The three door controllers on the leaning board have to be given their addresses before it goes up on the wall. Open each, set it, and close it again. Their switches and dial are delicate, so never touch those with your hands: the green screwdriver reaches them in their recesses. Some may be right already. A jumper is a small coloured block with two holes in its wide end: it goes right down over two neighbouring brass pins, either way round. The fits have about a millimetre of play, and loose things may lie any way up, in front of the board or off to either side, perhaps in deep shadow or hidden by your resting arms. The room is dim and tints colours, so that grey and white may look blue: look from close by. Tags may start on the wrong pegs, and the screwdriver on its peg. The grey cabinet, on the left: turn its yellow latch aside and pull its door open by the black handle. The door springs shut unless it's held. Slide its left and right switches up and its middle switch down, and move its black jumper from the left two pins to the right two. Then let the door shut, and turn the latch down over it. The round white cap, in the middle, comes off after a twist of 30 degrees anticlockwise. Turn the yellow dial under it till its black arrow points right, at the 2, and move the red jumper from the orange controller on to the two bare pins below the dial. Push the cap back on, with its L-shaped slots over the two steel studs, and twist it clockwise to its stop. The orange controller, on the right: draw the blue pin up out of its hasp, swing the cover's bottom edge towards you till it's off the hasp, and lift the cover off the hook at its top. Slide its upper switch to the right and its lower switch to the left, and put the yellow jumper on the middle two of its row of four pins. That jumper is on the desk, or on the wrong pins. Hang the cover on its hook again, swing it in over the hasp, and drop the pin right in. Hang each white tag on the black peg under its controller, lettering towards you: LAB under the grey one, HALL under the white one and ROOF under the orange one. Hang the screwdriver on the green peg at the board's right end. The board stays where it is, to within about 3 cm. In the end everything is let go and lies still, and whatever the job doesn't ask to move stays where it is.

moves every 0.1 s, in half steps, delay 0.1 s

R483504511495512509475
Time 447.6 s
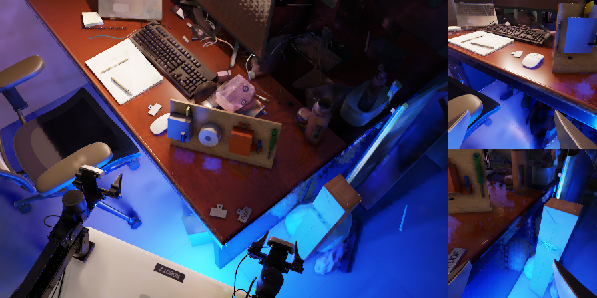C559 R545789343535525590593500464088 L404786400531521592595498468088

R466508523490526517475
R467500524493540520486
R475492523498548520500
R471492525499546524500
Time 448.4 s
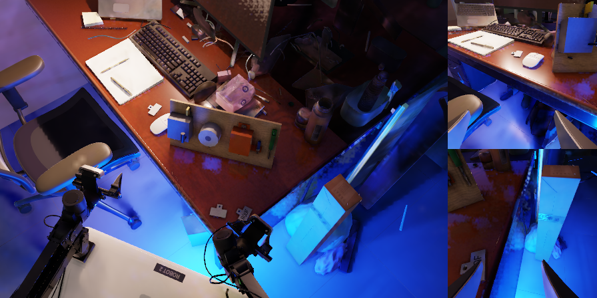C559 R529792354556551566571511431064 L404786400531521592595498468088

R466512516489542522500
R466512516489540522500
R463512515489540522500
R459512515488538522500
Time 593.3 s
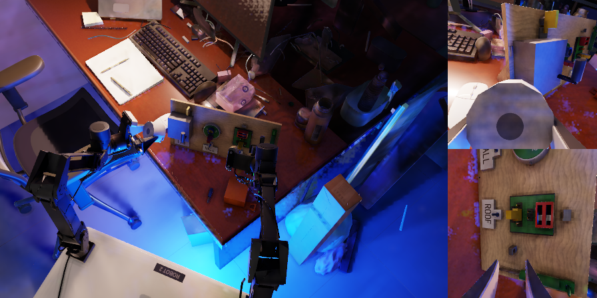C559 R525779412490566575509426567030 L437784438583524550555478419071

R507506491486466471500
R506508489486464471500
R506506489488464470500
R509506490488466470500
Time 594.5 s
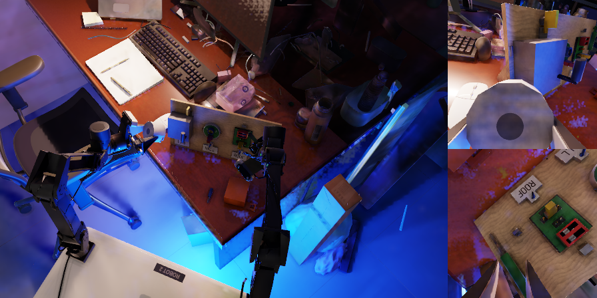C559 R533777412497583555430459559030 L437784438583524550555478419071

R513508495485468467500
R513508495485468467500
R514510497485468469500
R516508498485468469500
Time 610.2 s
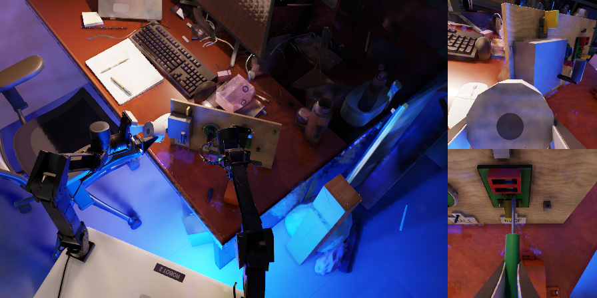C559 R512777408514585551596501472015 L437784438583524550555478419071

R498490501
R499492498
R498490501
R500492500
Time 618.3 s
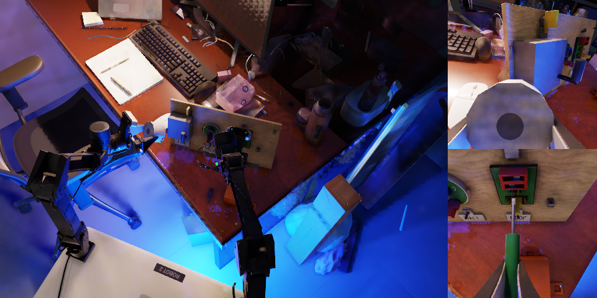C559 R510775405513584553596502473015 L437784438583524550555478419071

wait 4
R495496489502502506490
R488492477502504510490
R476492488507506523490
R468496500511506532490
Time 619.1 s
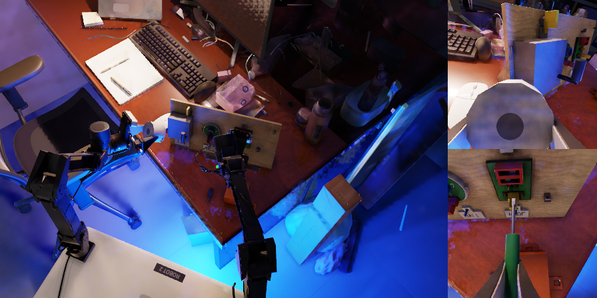C559 R509774401510584554595507471015 L437784438583524550555478419071

R465502510516508539490
R464500513517508543490
R463496515518508544490
R463494515518508544490
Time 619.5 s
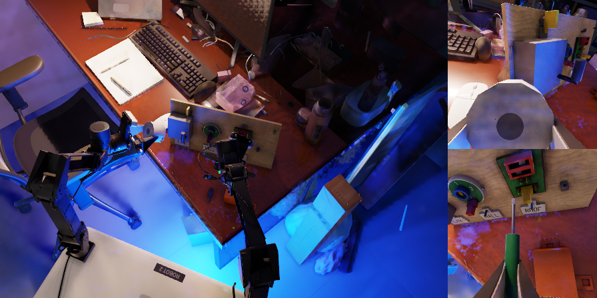C559 R503775402494579561589532467015 L437784438583524550555478419071

R463494515518510544490
R464494517518510544490
R464492517518508544490
R464490517520508544490
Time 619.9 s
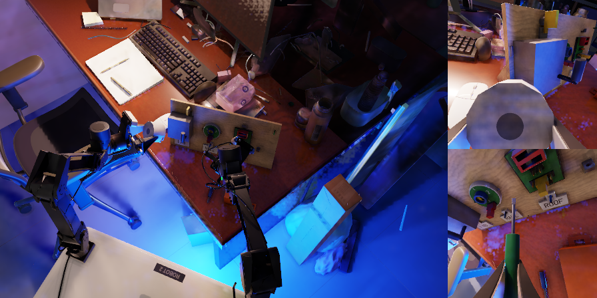C559 R498776404480570569575556464015 L437784438583524550555478419071

R463490515520508544490
R463488515520508544490
R460488514520508544490
R460486514520506544490
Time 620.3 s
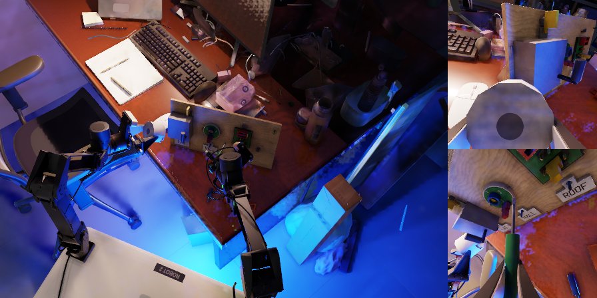C559 R493777405470557577555576466015 L437784438583524550555478419071

R460486514520506544490
R462484513520506544490
R462486513520508544490
R464490513518508544490
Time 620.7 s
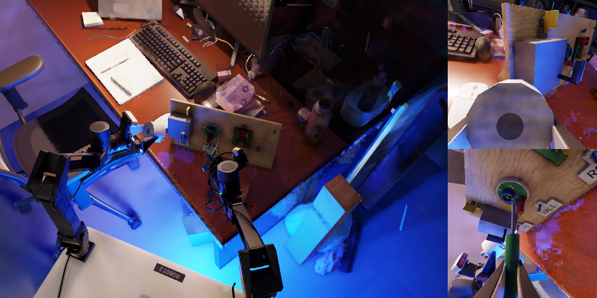C559 R487776407463539584532590472015 L437784438583524550555478419071

R464490513518508544490
R467490514519508542490
R470490512518508540490
R473488513518508538490
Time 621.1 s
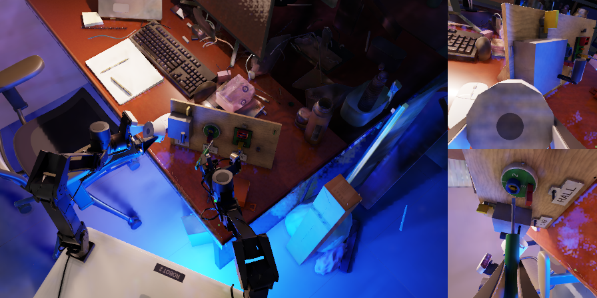C559 R481776408460522589507598479015 L437784438583524550555478419071

R486490519512504525490
R495494519510502513490
R499498520507500506490
R499498518
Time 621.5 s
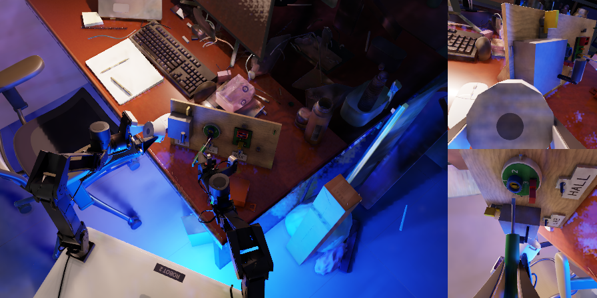C559 R480777411461513591495599484015 L437784438583524550555478419071

R500498517
R500500517
R498500516
R496498510
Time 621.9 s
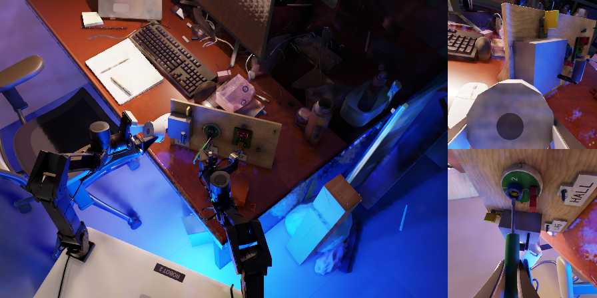C559 R481777415462513592495599484015 L437784438583524550555478419071

R493496505
R494496502
R494498502
R494498502
R494496502
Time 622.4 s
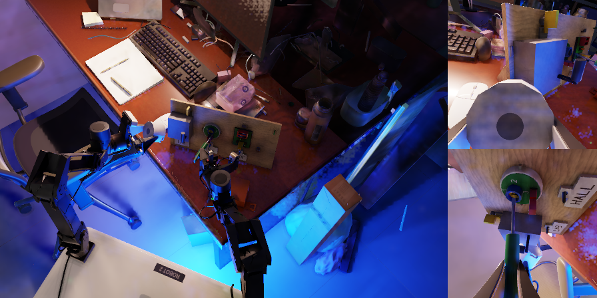C559 R481778415462513592495599484015 L437784438583524550555478419071

R494494500
R494496500
R494496500
R494496500
R494496500
R494496500
R496498502
R496498502
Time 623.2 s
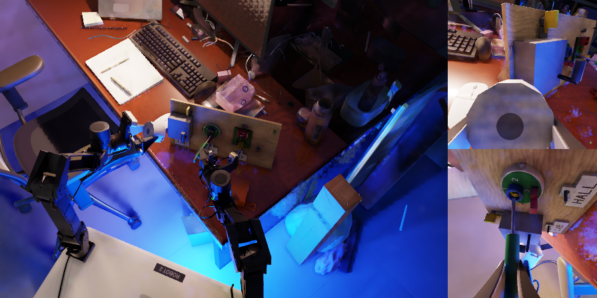C559 R481777415461512591494599485015 L437784438583524550555478419071

hold
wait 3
R498500505
R496502510499500498490
R496502510
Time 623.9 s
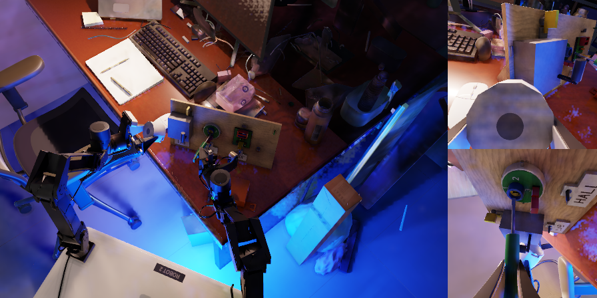C559 R480777416461511591494599486015 L437784438583524550555478419071

R498504505
R500506500
R500504500
R500504500
R500504500
R500504500
hold
R500504500
hold
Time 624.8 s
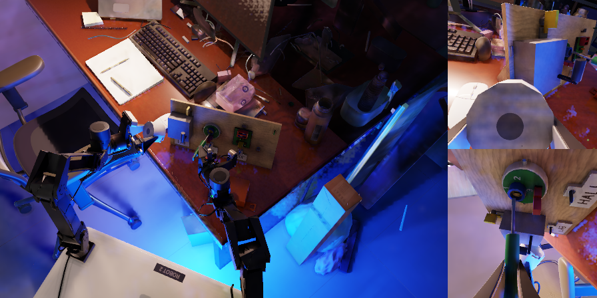C559 R480777417461512591495599485015 L437784438583524550555478419071

hold
hold
hold
R502502504
R504504509498500501490
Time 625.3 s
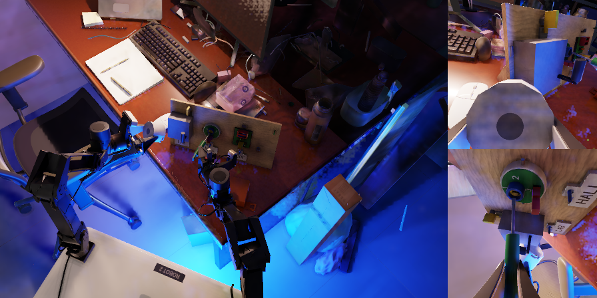C559 R479777417461512591495599485015 L437784438583524550555478419071

R503504507
R503502503
hold
hold
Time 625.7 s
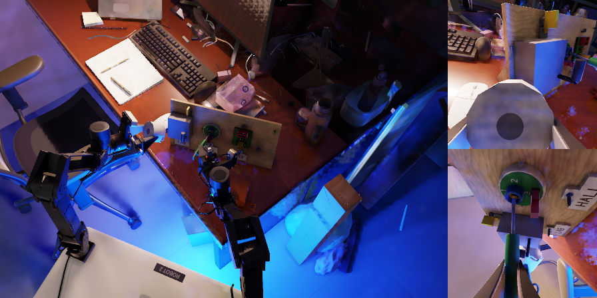C559 R480778418461513591495599484015 L437784438583524550555478419071

R501500502
R502500506
R504502505
R504504505
R502502504
R499500503
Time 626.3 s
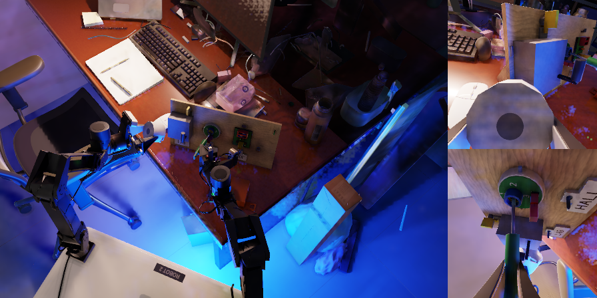C559 R480778419461513591495599484015 L437784438583524550555478419071

hold
R498500501
R496500502
R496500502
R496500502
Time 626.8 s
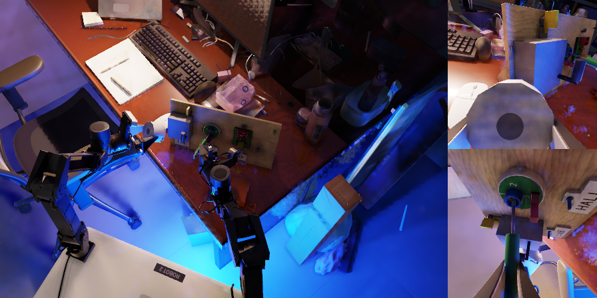C559 R480778419461513591495599484015 L437784438583524550555478419071

R496500502
R496502500
R497506497
R498506496
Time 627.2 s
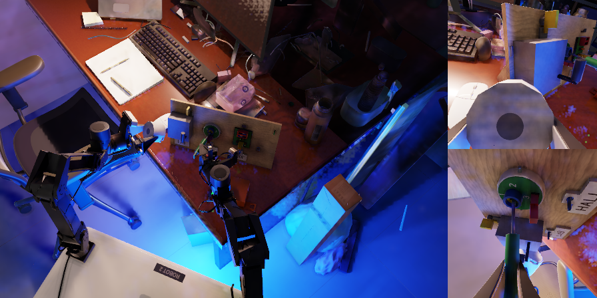C559 R480778420461513591495599484015 L437784438583524550555478419071

R498504496
R499502498
hold
R500500500
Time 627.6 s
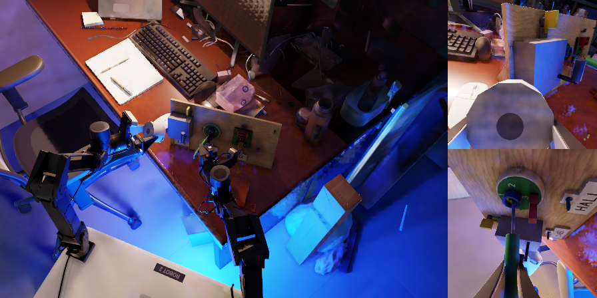C559 R480779420461512591495599484015 L437784438583524550555478419071

R501500502
hold
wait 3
R500498500493496488490
R499496498486492476490
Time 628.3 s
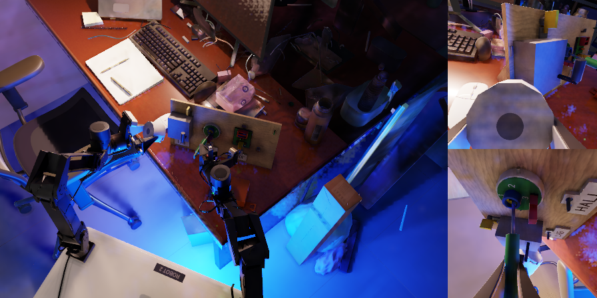C559 R480779420461514591497599483015 L437784438583524550555478419071

R501498497479488465490
R501498497479486463490
R500498496480486463490
R500498496480488463490
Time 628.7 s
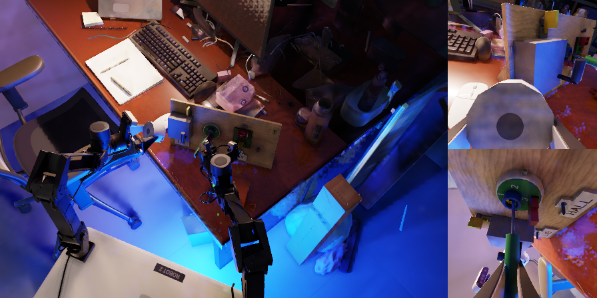C559 R481778420460535585518594470015 L437784438583524550555478419071

R500498496480488463490
R500498496480488463490
R498500496482490462490
R498504496482490460490
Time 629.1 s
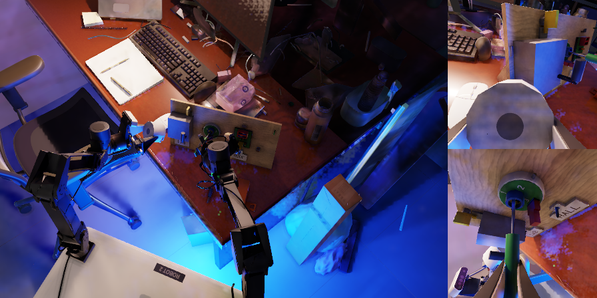C559 R481777420464553577540583461015 L437784438583524550555478419071

R500504496483490459490
R500504496483488459490
R502506495486486460490
R504506494488484460490
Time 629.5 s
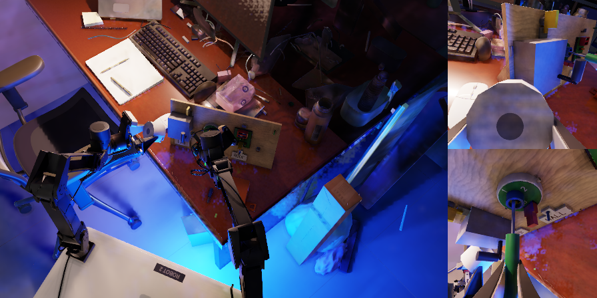C559 R481777420473568568560567456015 L437784438583524550555478419071

R504506494490484459490
R503504492490484459490
R503504492490484459490
R504504494490484459490
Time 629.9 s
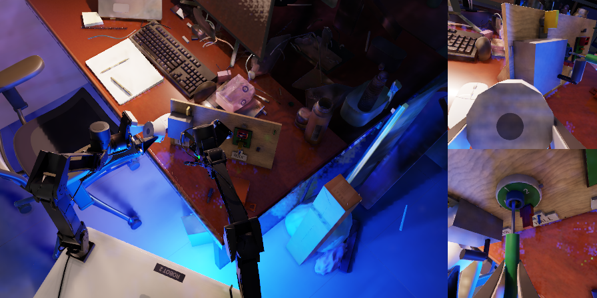C559 R482778419485578561578547459015 L437784438583524550555478419071

R504502494490484459490
R504502494488484460490
R504500494488484460490
R504500494490484459490
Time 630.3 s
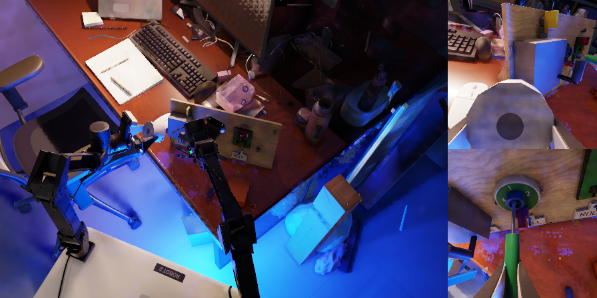C559 R483778419499584554590524464015 L437784438583524550555478419071

R504500494490484459490
R504498494490484459490
R505498496490484461490
R505498496490484461490
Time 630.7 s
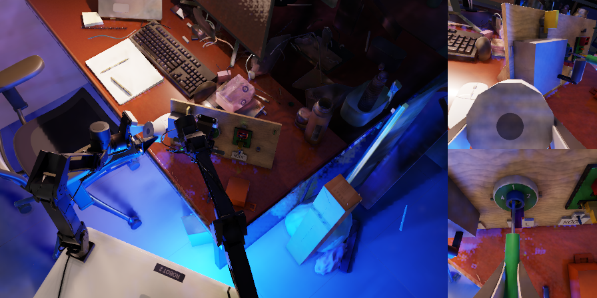C559 R483779419515586548596499472015 L437784438583524550555478419071

R501496497494490474490
R501496497497494486490
R499496498
R499496498
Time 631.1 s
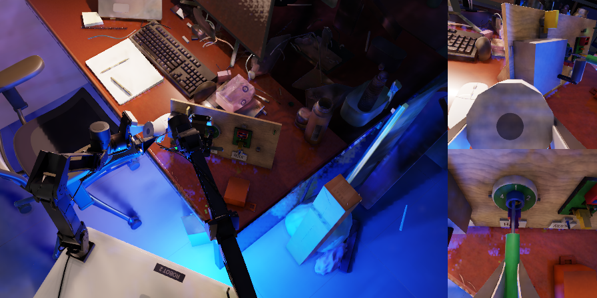C559 R484779419522586547596488476015 L437784438583524550555478419071

R496494491
R494492485
R491488473
R489486468
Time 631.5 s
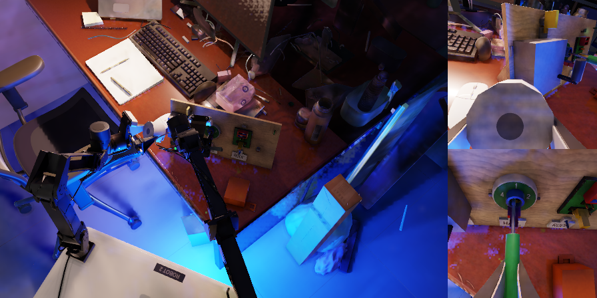C559 R483779416523586545596485478015 L437784438583524550555478419071

R490480476
R496482484505502502490
R498488484
R498488484
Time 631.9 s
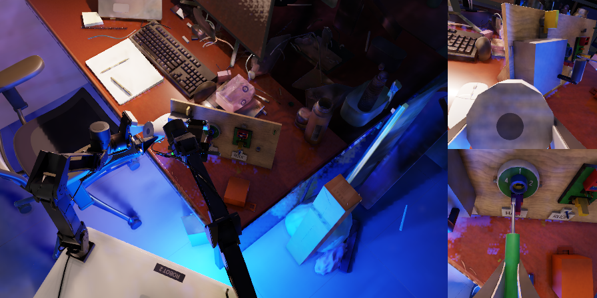C559 R481777412522586546597487478015 L437784438583524550555478419071

R498486484
R500486485
R504488488
R505490491
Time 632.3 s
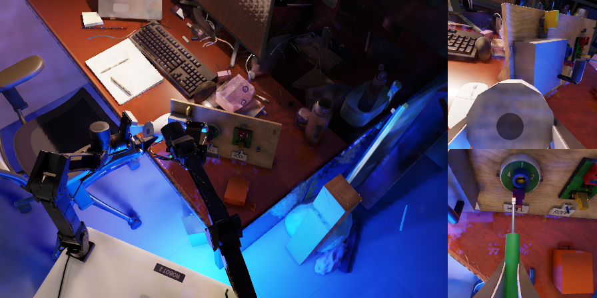C559 R480776410521586546597488478015 L437784438583524550555478419071

R506492498
R506492498
R507492497
R507494497
R508494499
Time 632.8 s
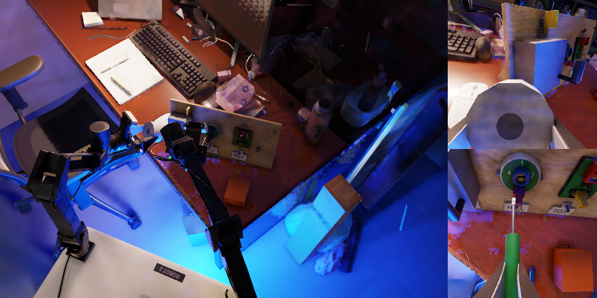C559 R480776409521586546597488478015 L437784438583524550555478419071

R506492500
R506492500
R508492499
R507494497
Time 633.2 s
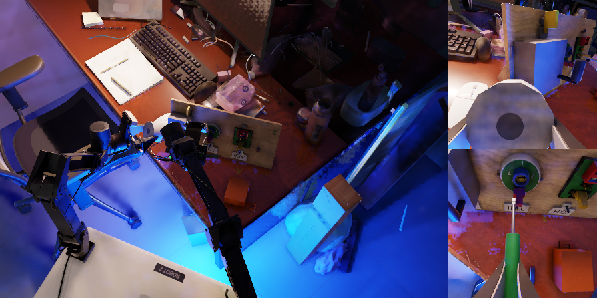C559 R480776409521586547597488478015 L437784438583524550555478419071

R507494497
R507494497
R507494497
R519492492505508513490
R530488488509512529490
R530480490512514540490
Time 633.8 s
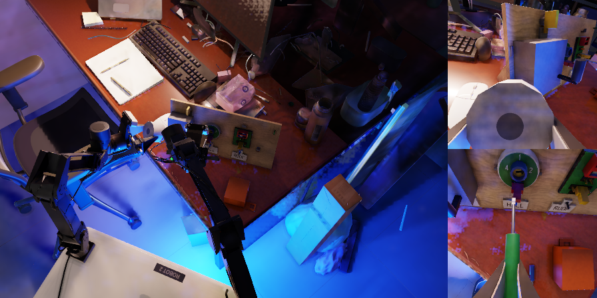C559 R482776407516587546597495476015 L437784438583524550555478419071

R531482492513514542490
R525488492511512537490 L507490474498492496490
R516490491509510533490 L513480447500486494490
R515490494509508529490 L518470434501480493490
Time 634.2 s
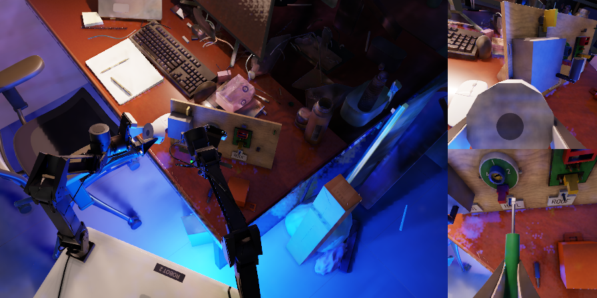C559 R488774405500586551593519468015 L438783433581524553558477422071

R511492495506506519490 L509476459502484495490
R511490495506506521490 L513478462501480493490
R516492491506508526490 L520478453500474494490
R520490492508510529490 L528472441501472491490
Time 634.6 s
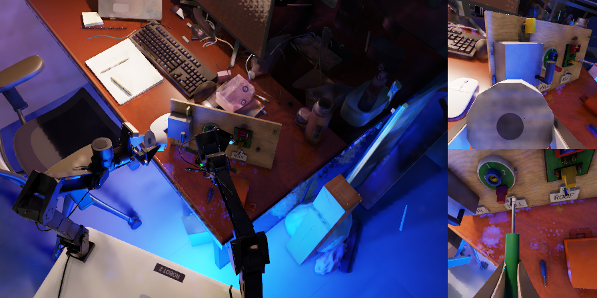C559 R490774403489584554588533466015 L443779423576520562565476428071

R523488493509510533490 L530476451500466489490
R524488490511510537490 L536484457497460488490
R512488493507508527490 L524486475499468492490
R515486494508508529490 L527482482500464489490
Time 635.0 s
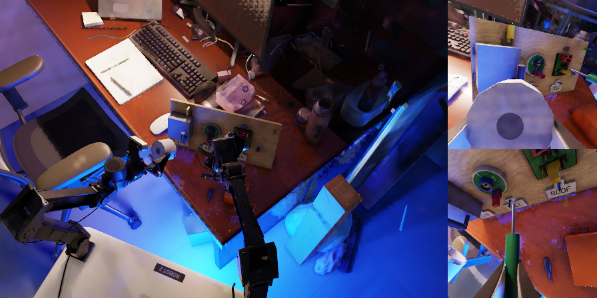C559 R495773402478578559578550462015 L450775413565517574575472440071

R521490489509510537490 L539482480502458488490
R529488486511512543490 L554480478503454486490
R528484489513512542490 L552480485502450484490
R523482488512510545490 L554484495501450482490
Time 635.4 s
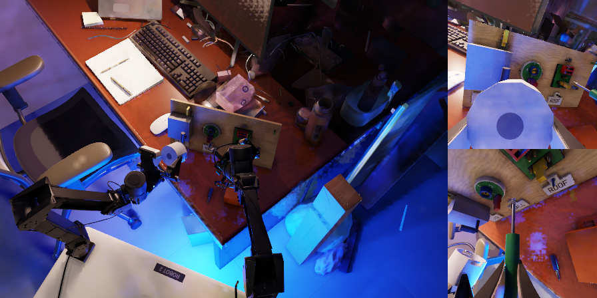C559 R500772399466569564561568460015 L461773408546513588586468460071

R523482488512510545490 L557488503501452482490
R521484489510510541490 L555498519501456487490
R520484490511508537490 L555504529501460487490
R517486493508506531490 L542508528501468491490
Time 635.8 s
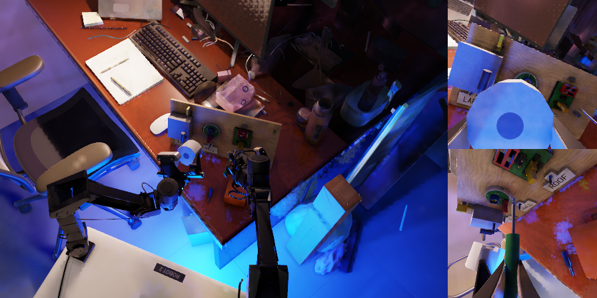C559 R505771397455555571539583460015 L474771411522508597590460483071

R515486494509506529490 L538514534500474494490
R516486491508506529490 L540518544500476496490
R518486491508506529490 L541520548498478496490
R516486491509506527490 L523520551499484498490
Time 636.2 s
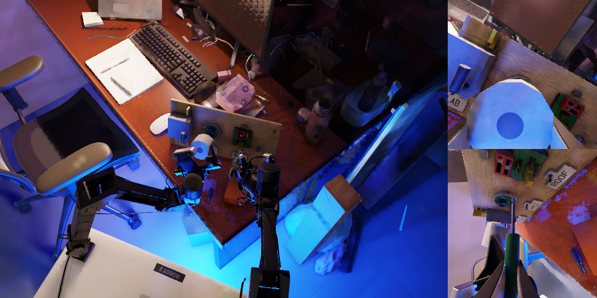C559 R509769395450544575522590462015 L483774418509507599589455495071

R512486493508506525490 L512518545500492500490
R509486494506504521490 L505518539
R507488495505502517490 L508512529
R506492493505502513490 L506506526
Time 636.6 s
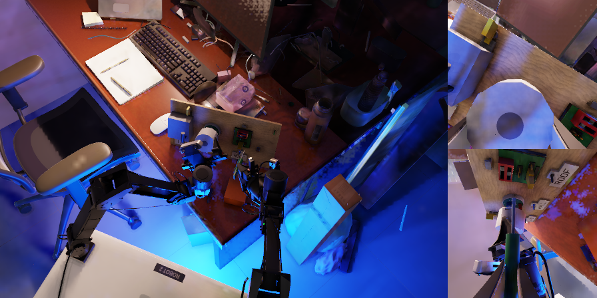C559 R512768394448535578509593464015 L485778426505508600589455499071

R504492494505502511490 L506506519
R509492494505502513490 L503504512
R510490494505502517490 L500502504
R512490493506504519490
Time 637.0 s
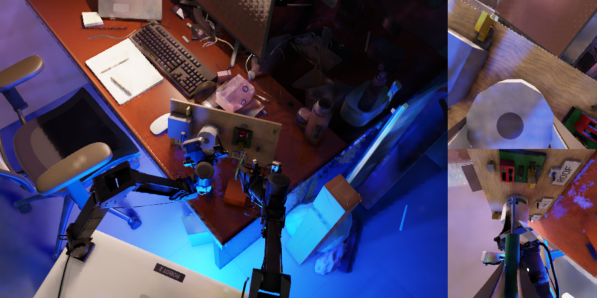C559 R513768393447530580501594465015 L486778428506508600589455498071

R512490493506504519490
R510490494507504517490
R504490494505500511490
R501492497
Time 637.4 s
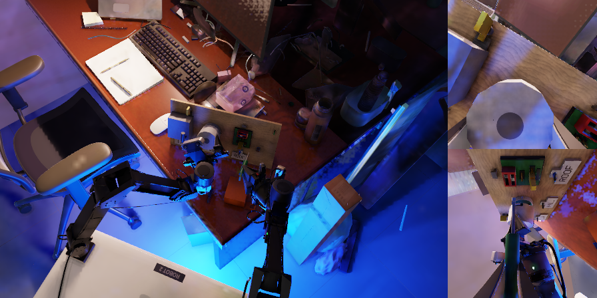C559 R515767393447523582490594468015 L486778428506508600589455498071

R498494496
R497496499
hold
R499496498
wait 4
L500502504
